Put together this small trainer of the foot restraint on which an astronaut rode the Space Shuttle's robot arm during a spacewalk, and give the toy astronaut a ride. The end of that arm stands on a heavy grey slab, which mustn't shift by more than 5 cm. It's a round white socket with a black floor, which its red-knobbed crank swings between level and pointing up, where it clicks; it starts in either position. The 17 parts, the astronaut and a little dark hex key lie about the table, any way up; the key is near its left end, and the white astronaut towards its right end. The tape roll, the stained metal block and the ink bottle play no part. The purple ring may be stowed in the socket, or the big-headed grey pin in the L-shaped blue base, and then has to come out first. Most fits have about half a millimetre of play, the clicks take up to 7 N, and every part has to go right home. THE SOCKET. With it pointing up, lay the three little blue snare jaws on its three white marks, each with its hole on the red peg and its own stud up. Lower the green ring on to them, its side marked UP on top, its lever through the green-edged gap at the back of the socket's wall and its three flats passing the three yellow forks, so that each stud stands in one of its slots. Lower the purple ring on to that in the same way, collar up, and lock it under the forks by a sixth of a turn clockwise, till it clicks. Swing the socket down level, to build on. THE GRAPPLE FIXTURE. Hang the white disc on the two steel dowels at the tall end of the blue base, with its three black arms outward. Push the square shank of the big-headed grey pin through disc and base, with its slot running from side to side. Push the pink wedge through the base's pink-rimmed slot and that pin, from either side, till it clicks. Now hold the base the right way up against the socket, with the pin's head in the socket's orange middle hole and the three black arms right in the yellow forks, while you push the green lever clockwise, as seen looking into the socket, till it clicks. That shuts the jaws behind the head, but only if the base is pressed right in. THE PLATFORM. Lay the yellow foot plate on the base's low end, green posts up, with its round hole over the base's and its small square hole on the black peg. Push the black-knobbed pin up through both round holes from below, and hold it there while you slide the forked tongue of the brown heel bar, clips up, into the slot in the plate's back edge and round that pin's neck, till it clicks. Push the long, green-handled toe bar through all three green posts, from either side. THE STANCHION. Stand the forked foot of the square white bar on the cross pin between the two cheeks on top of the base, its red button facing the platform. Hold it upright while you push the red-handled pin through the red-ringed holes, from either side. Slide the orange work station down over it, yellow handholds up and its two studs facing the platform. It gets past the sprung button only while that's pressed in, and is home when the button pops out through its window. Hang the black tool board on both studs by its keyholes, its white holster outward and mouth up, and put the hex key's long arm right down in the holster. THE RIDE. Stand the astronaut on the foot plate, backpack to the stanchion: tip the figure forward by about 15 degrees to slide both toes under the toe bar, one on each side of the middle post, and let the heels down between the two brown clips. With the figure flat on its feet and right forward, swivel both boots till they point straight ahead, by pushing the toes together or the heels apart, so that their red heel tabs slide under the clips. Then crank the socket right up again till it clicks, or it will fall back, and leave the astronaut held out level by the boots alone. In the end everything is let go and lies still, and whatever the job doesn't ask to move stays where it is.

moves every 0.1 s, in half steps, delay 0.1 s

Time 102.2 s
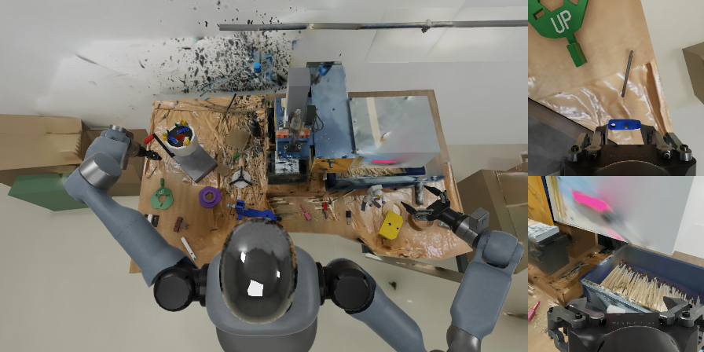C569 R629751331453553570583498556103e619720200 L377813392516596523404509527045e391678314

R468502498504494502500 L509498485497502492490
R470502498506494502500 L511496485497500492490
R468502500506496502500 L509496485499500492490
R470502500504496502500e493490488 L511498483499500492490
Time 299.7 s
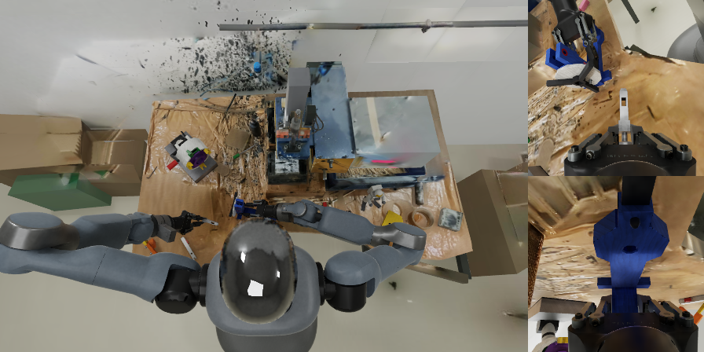C569 R474809329414549518480500402034e619747283 L440801317555578529473549417016e373659270

R500484506 L509486491533498487490
R500484506 L510484499535498487490
R500488506 L508488505535498487490
R500492506 L503492512535498489490
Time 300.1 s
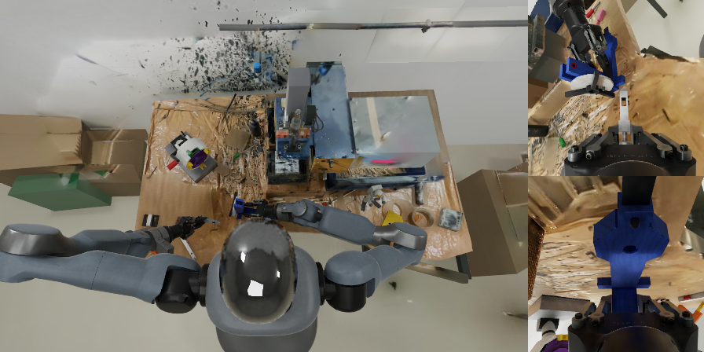C569 R474807329414549518480500402034e620746283 L443797316561564547478571433016e370664265

R502494506 L503494518535498489490
R502494506e503492508 L504498520535498487490
R500496504e503492508 L500500524533498489490
L498504528531498492490
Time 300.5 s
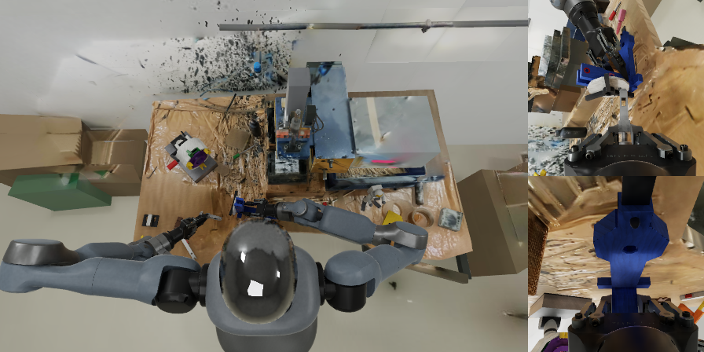C569 R475807330414548518479501402034e620746283 L444795320566543562486588454016e364678259

L498502522522500494490
L498504522520500494490
L500502528523500492490
L500504532525498492490
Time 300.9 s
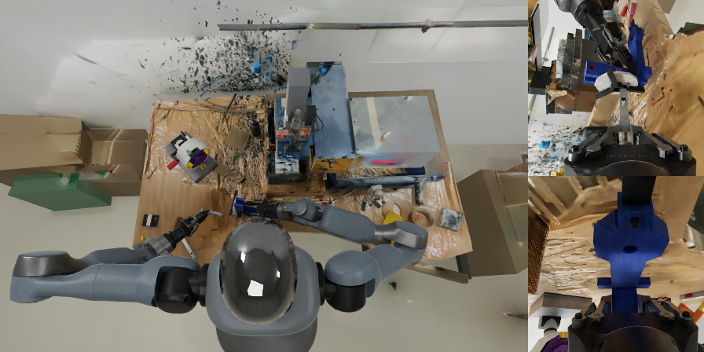C569 R474806330414548518479501402034e620745284 L445796325568528568491595470016e362692254

L496502532522498494490
L496502530518498497490
L498500528516500497490
L500500526514500495490
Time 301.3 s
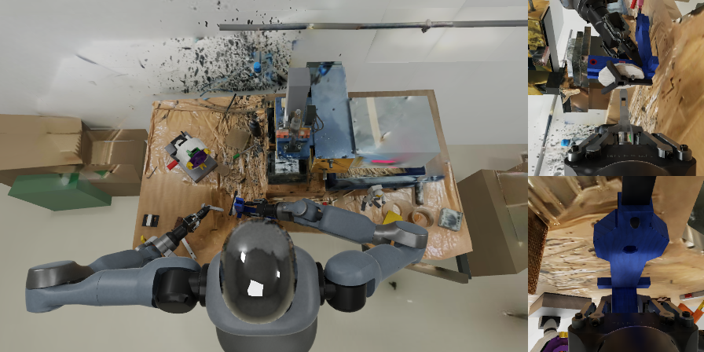C569 R474806330414548518479501402034e620745284 L445797330568516571495598483016e362705248

L498500524514498495490
L497500518512498497490
L503500514508500499490
L507498513506500500490
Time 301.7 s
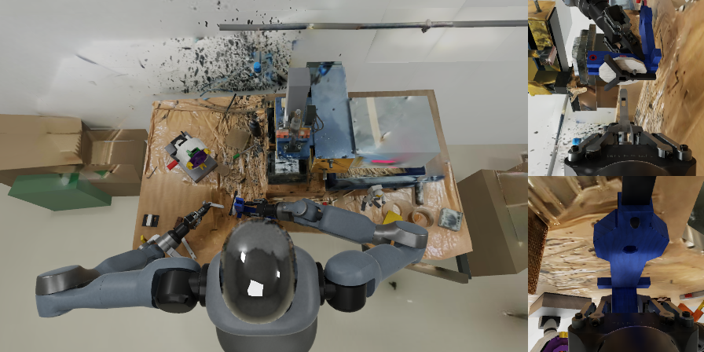C569 R474806330414548518479501402034e620745284 L446797333568508573498600491016e363713245

L509496511506500500490
L509498511
L507498512506500498490
L507498510506500498490
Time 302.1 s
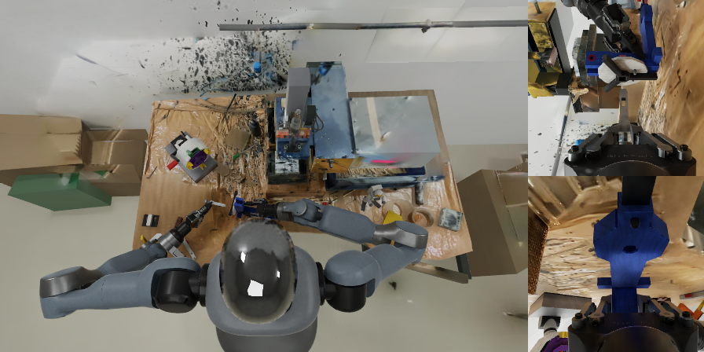C569 R474806330414548518479501402034e620745284 L448797335568505573499600494016e364716244

L507498508
L507498510504500500490
L509496509506500500490
L507498510
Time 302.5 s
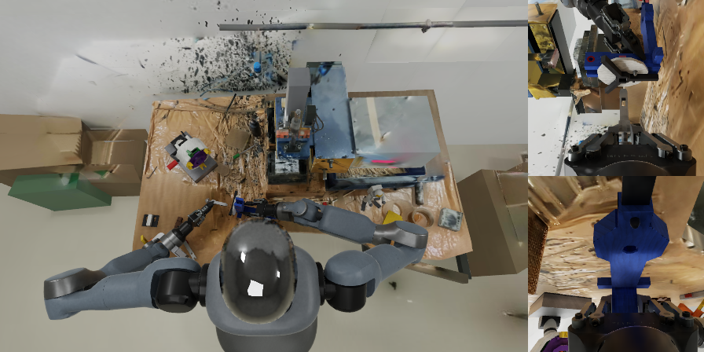C569 R474806330414548518479501402034e620745284 L449798335568503573499600496016e365719243

L507498510504500498490
L507500510504500498490
L505502510504498498490
L500500500500500500490
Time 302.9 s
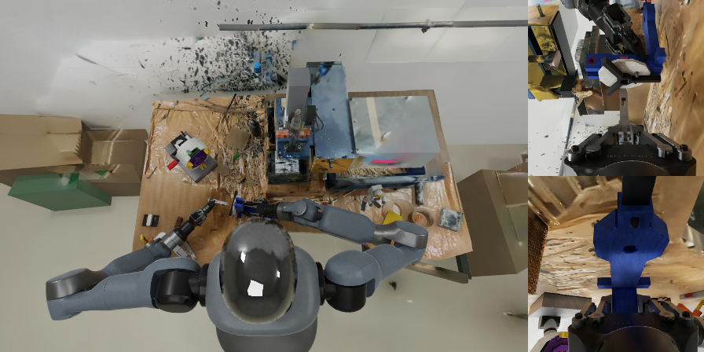C569 R474806330414548518479501402034e620745284 L451797336569501573500600498016e365721243

L500500500
L494500496
L494496496
L496498498
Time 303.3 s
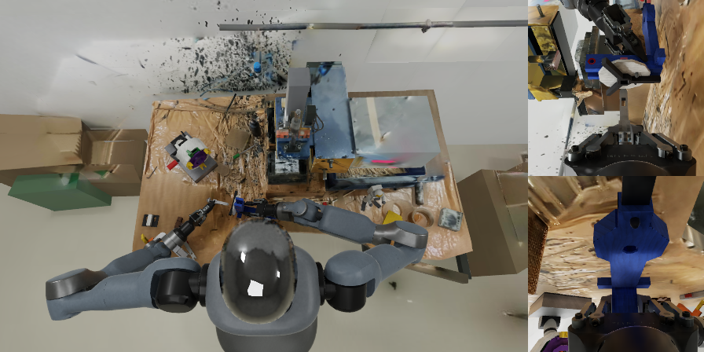C569 R474806330414548518479501402034e620745284 L450797335569502573500600497016e365720243

hold
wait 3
R500494500 L500492502
R500488500 L500486502
R500484502 L502482500
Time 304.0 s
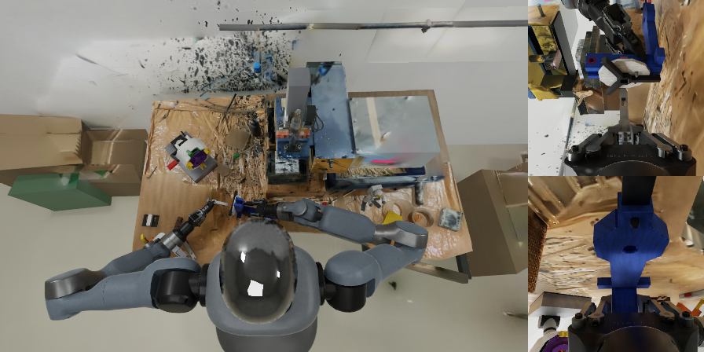C569 R474805330414548518480500402034e620745284 L450796335569502573500600497016e365719243

R502484502 L502482500
R502484502 L504482504504500498490
R502484502 L505482508
R500482504 L505484508504498498490
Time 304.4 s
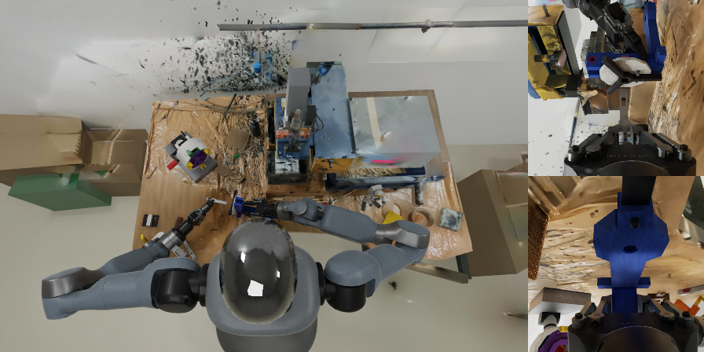C569 R474802330414548518480500402034e621744284 L450793336568501573501600499016e364717244

R500484502 L505484510506498500490
R500490502 L504490506
L504494504
L502494504
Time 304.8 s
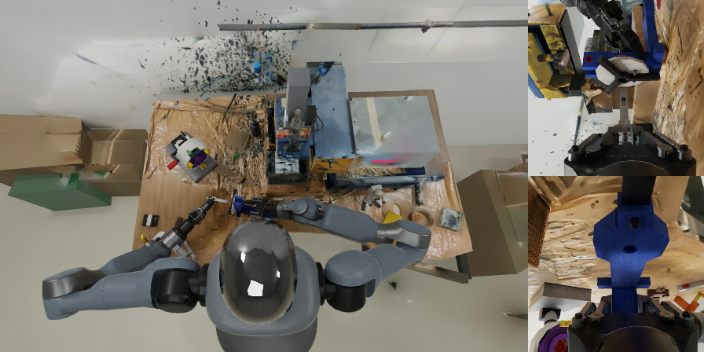C569 R474800330414548518480501402034e621743284 L450792337568499574501600501016e364718244

L502494502
L502496502
L502496502
L502496502
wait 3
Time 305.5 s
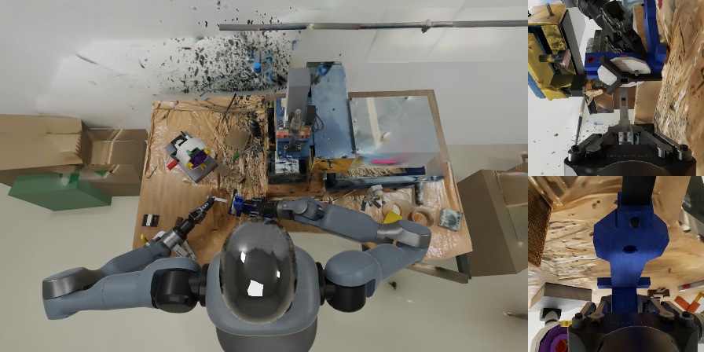C569 R474800330414548518479501402034e621743284 L451791337568499573501600501016e364718244

hold
L504500500498500500490
L506500498496502500490
L508500495
L508500495496502500490
L510502495494502500490
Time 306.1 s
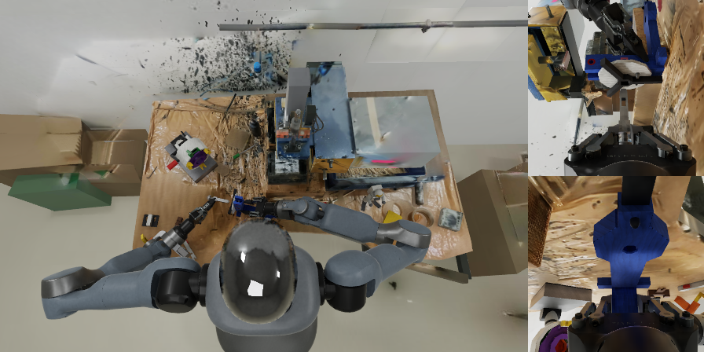C569 R474800330414548518479501402034e621743284 L452791336569500573500600499016e364717244

L508502495
L504500496
L502502496
L500504498
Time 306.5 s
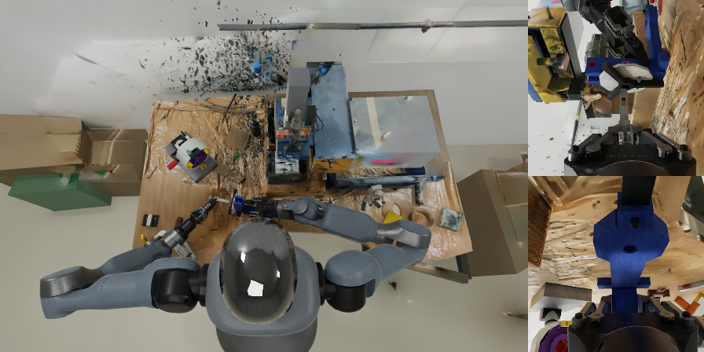C569 R474800330414548518479501402034e621743284 L453790336569501572500600498016e364716244

L500504496
L500504496
L500504496
hold
L502502498
L506502498
L508502497
L510500497
L510500497
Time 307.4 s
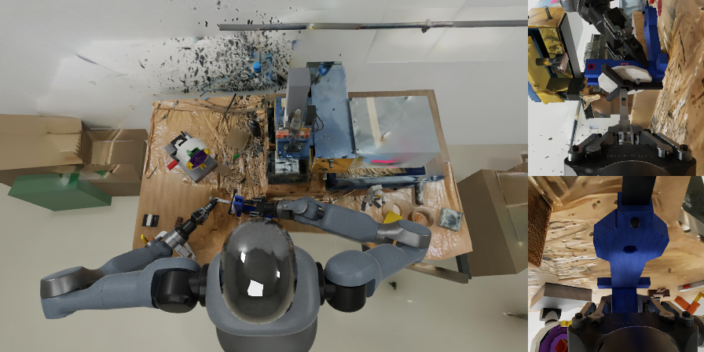C569 R474800330414548518479501402034e621743284 L454791336569502572500600497016e364716244

L510500497
L510500497
L512500497
L512498495
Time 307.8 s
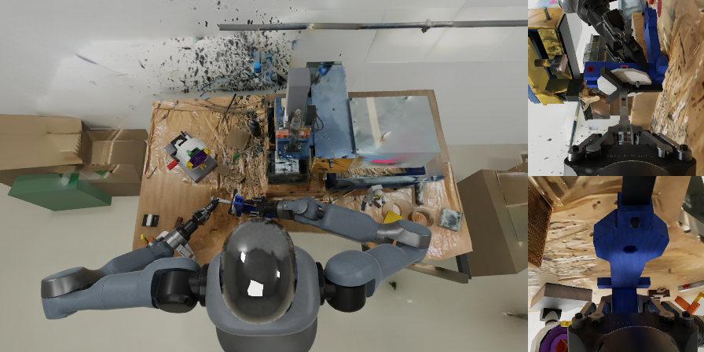C569 R474800330414548518479501402034e621743284 L455791335569502572500600497016e364717244

L510498495
L510498495
L512498495
L514496495
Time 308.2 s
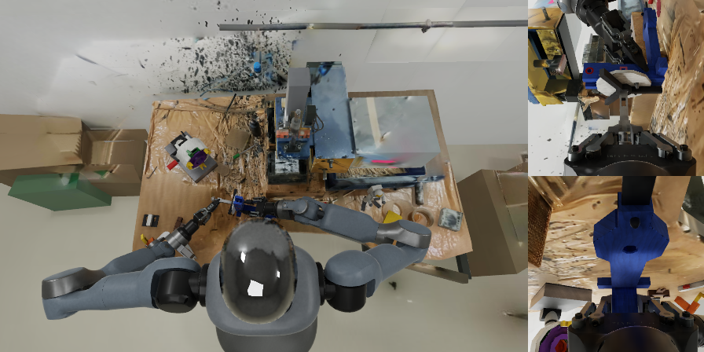C569 R474800330414548518480501402034e621743284 L457791335569502573500600497016e364718244

L512496495
L512498495
L514498495
L514498495
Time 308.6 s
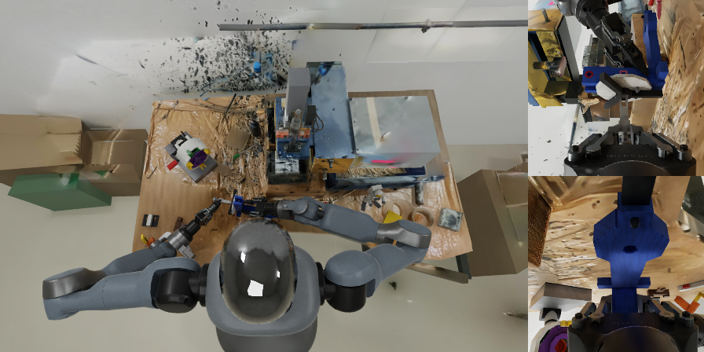C569 R474800330414548518480501402034e621743284 L458791335569502573500600497016e364718243

L514498495
L514498495
L512498495
L512498495
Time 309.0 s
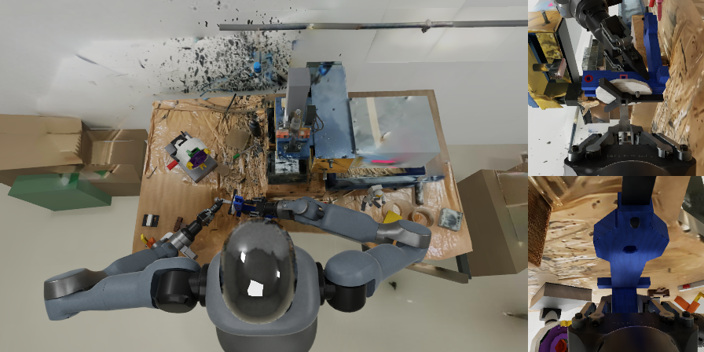C569 R474800330414548518480501402034e621743284 L460791335569502573500600497016e365719243

L514498495
L515496493
L512496495
L512496495
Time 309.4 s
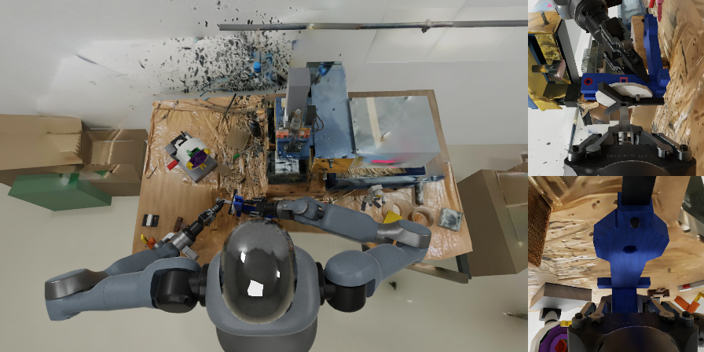C569 R474800330414548518480501402034e621743284 L461791334569502573500600497016e365720243

L514498495
L515496493
L512496495
L512496495
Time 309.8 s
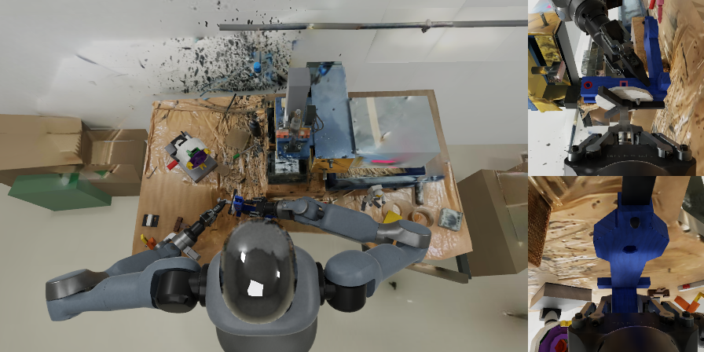C569 R474800330414548518480501402034e621743284 L462791334569502573500600497016e365721242

L514498495
L515496493
L512496495
L512496495
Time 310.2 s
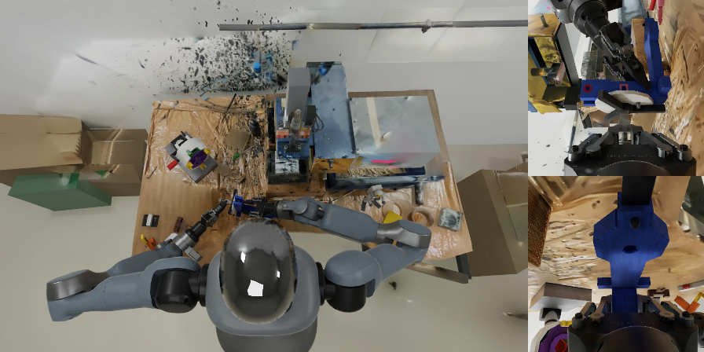C569 R474800330414548518480501402034e621743284 L464791334569502573500600497016e365721242

L514496495
L513496493
L513496493
L514496495
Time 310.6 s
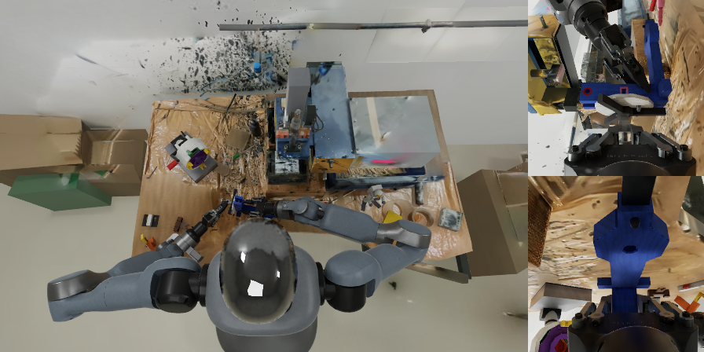C569 R474800330414548518480501402034e621743284 L465791334569502573500600497016e365722242

L512496495
L512496495
L512496495
L512496493
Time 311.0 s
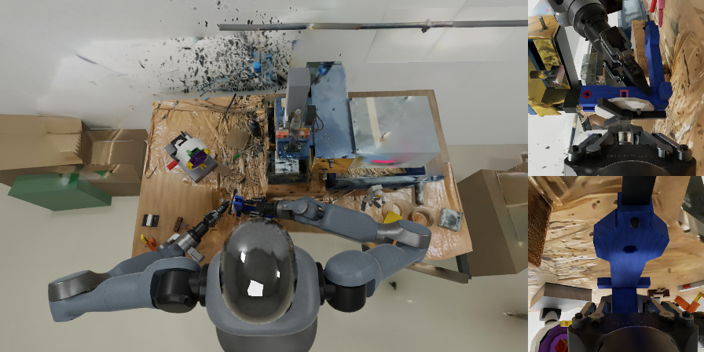C569 R474800330414548518480501402034e621743284 L466791333569502573500600497016e366723242

L512496493
L512496493
L512496493
L510496495
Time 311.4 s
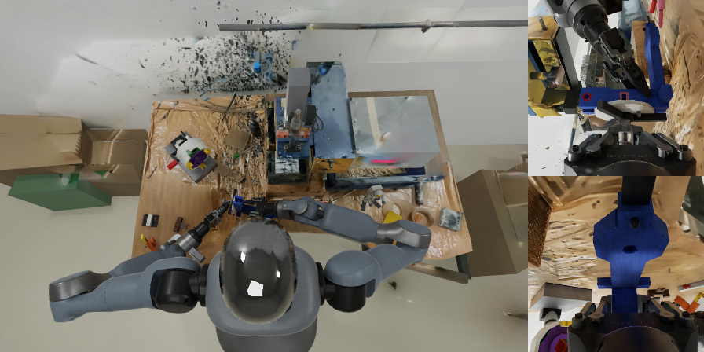C569 R474800330414548518480501402034e621743284 L467791333568502573500600497016e366723242

L510496495
L508496495
L508496495
L508496495
L508496495
L508496495
L508496495
L508496495500502500514
L508496495500502500509
L506496496500502498507
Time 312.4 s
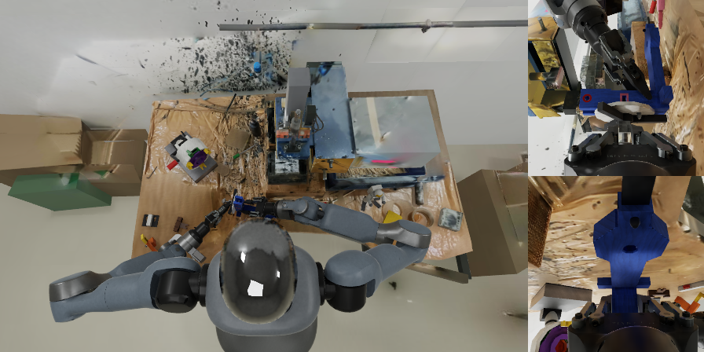C569 R475800330415549518479501402034e621743284 L468791333569502573500600497020e366723242

hold
hold
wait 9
L493500490
L485500481
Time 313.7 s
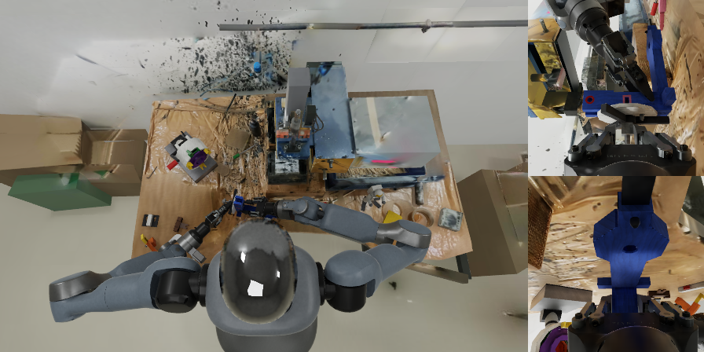C569 R474800330414548518479501402034e621743284 L468791332569502572500600497024e366722242

L480500475
L481502487
L481498491
L477492488
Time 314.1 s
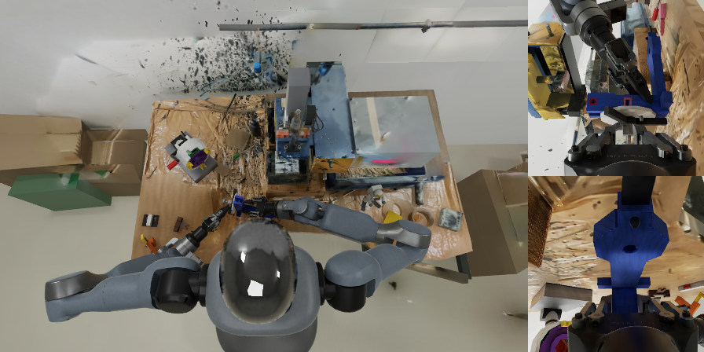C569 R474800330414548518479501402034e621743284 L465790328570501572501600497024e365718242

L477490484
L483494489
L487490493
L485482493
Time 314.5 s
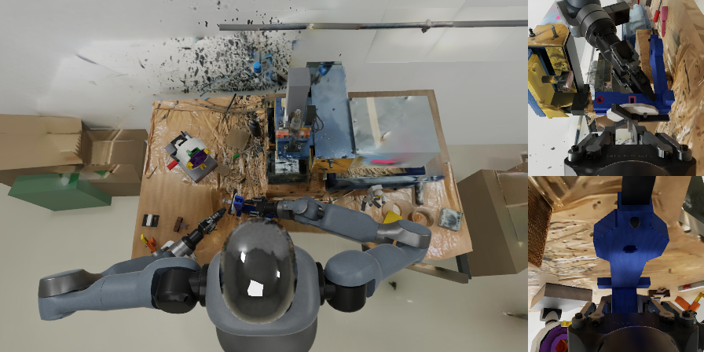C569 R474800330414548518479501402034e621743284 L462787325570501572501600497024e363714243

L485478491
L488486495
R504502496500496500490 L490484497
R507504491500494500490 L488480497
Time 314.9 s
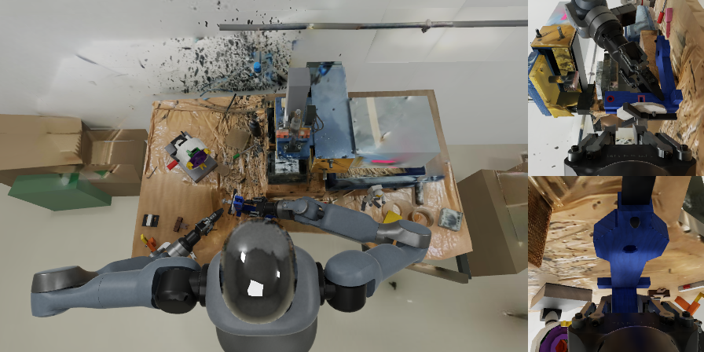C569 R474800329414548517481500402034e621743284 L460783323570501572501600497024e362707246

R514508495502494500490 L488476495
R512508495500494500490 L490484495
R515508493500492498490 L494496498
R517510489502490498490 L496502502
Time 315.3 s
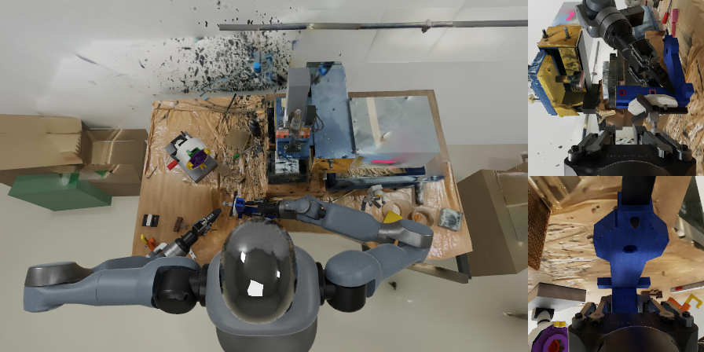C569 R476801328413548513485501401034e622742284 L459779322570501572501600497024e362702249

R519512488502488500490 L494504504
R519512488500490500490 L494504504
R516512497500494498490 L494504504
R514510495500494498490 L494504504
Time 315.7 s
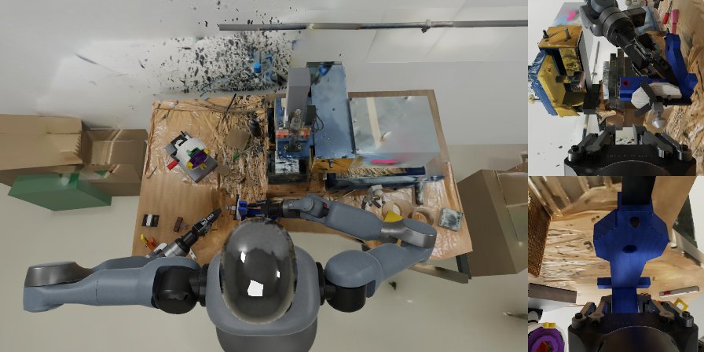C569 R479803325413548506494502400034e624740284 L459779322570501572501600497024e362702249

R512510493502492500490 L496504502
R513512493502492500490 L496502502
R512510495
R510510499500498498490
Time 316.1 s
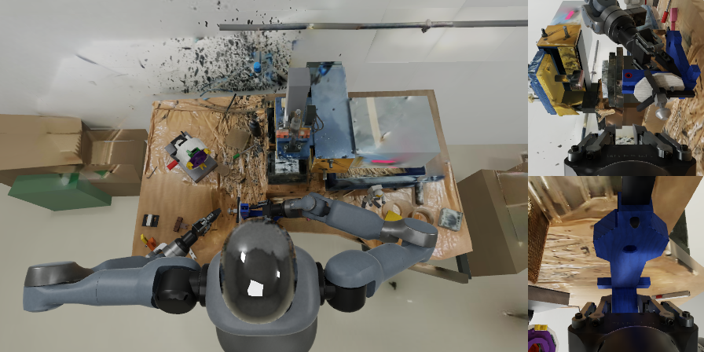C569 R481804324412548503499503400034e624739284 L459779322569502572501600497024e362702249

R508510497500496500490
R508510497
R508512497500498498490
R508512495500496498490
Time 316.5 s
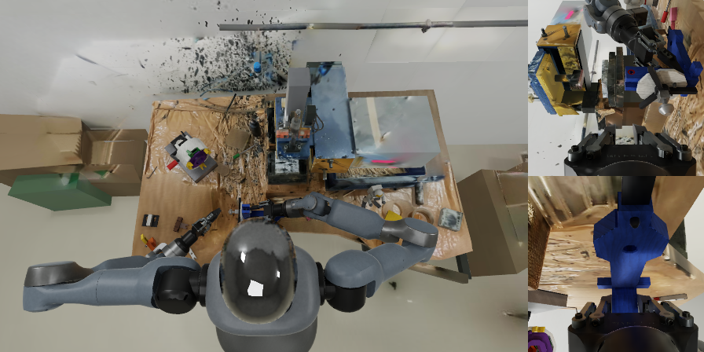C569 R482805323412548501501503400034e624738284 L459779322569502572501600497024e362702249

R506510498
R504510500e501492510
R502510498e499492512
R502512500
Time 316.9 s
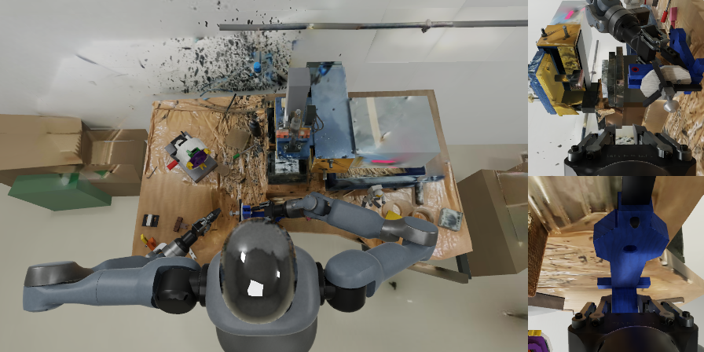C569 R482807322413548499503503400034e624738285 L459779322569502572501600497024e362702249

R502512502
R502510500
R502512498
R502510498
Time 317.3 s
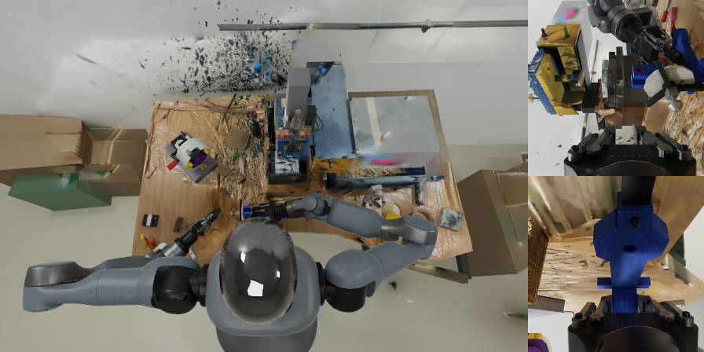C569 R483808323413549500502503400034e624738286 L459779322569502572501600497024e362702249

R500506498
hold
hold
R502502498
R502502498
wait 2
R502506500
R502510500
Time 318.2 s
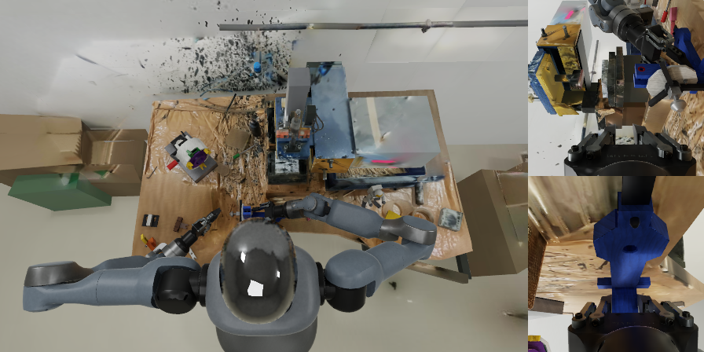C569 R483809322413548499502503400034e624738286 L459779322569502572501600497024e362702249

R502514500
R498510500
R498510500
R498508500
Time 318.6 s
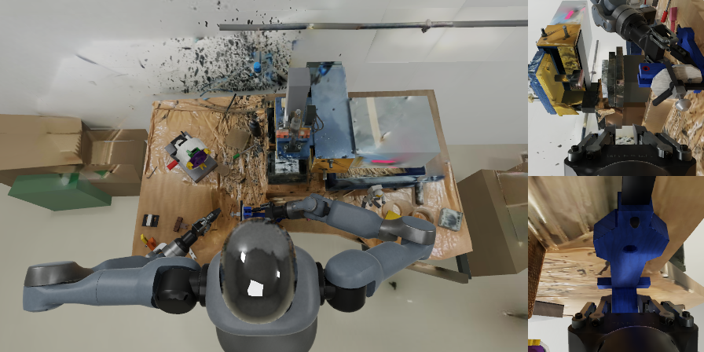C569 R483812322413549500502503400034e623739286 L459779322569502572501600497024e362702249

R500508498
R498504498e497494512
R498504500e497494514
R500506502
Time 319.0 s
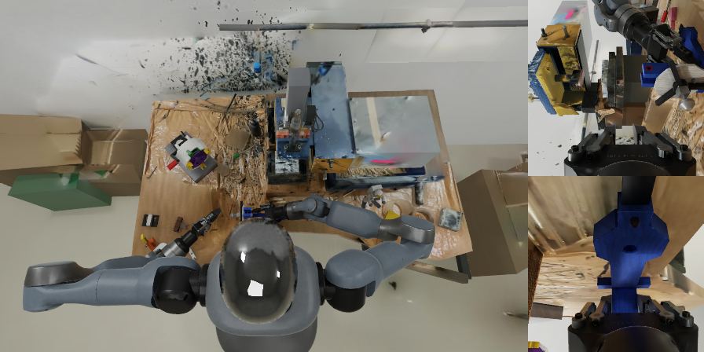C569 R483813322412548499502503400034e623738287 L459779322569502572501600497024e362702249

R500508502
R500500500
hold
hold
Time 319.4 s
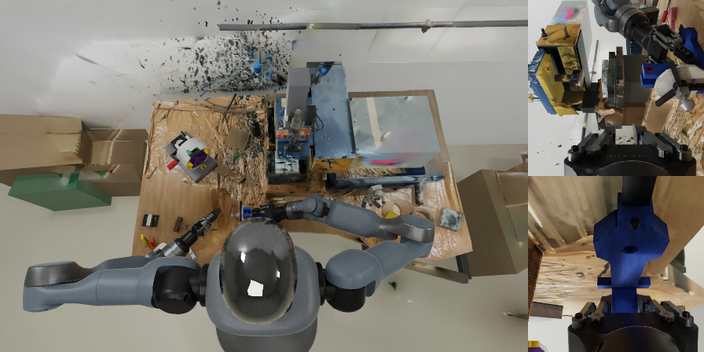C569 R482813322412548499502503400034e623738287 L459779322569502572501600497024e362702249

hold
hold
R500500500500500500514
R500500500500500502509
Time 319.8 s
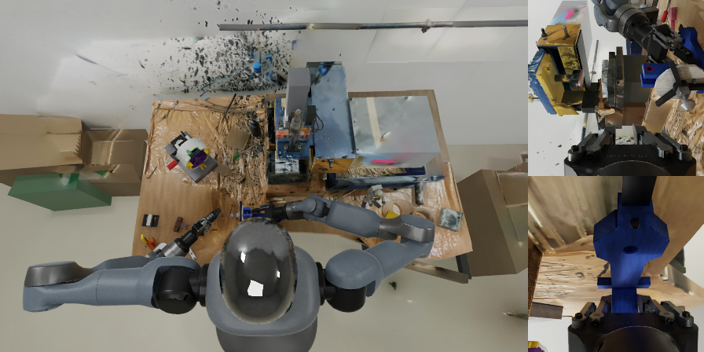C569 R482813322412548500502503400034e623738287 L459779322569502572500600497024e362702249

R500500500500500502507
R502504502
R502504500
hold
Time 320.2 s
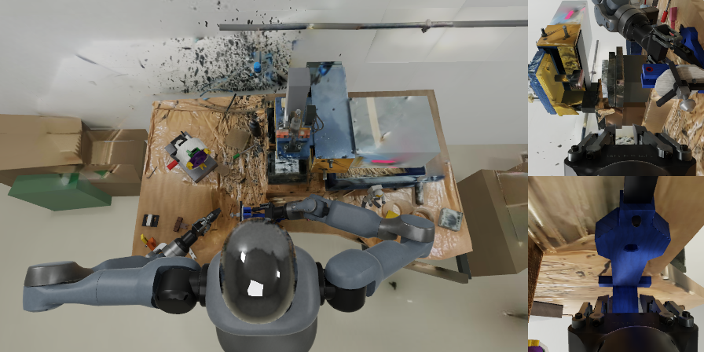C569 R483813322412548500502503400042e623738287 L459779322569502572500600497024e362702249

hold
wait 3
R514492499500502498500
R526486500498502496500
R528482502498502496500
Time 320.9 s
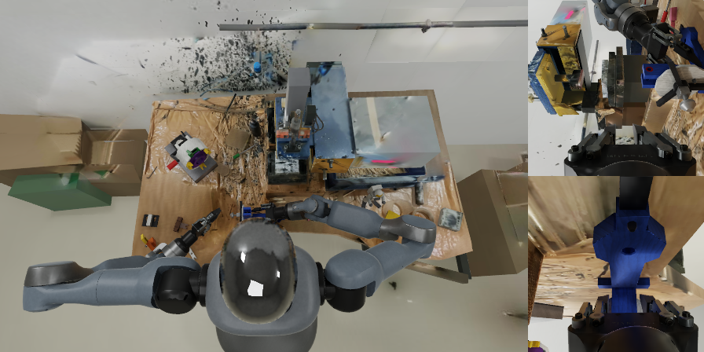C569 R485812322413549500502502400042e624737286 L459779322569502572500600497024e362702249

R520482504
R518486501500502498500
R514488501
R510490503
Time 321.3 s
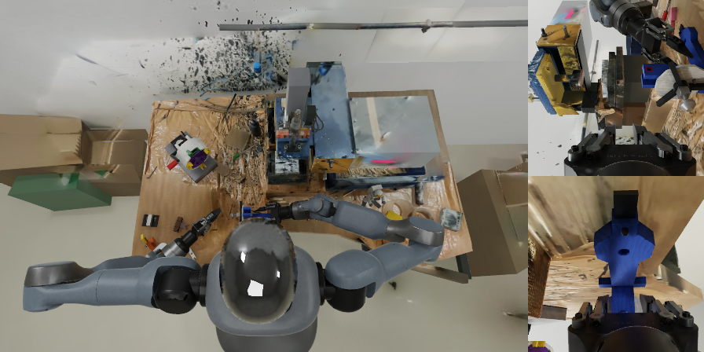C569 R489810322414550500500501400042e627733284 L459779322569502572500600497024e362702249

R508490503500502500500
R508490503
R508492501
R508492501500502498500
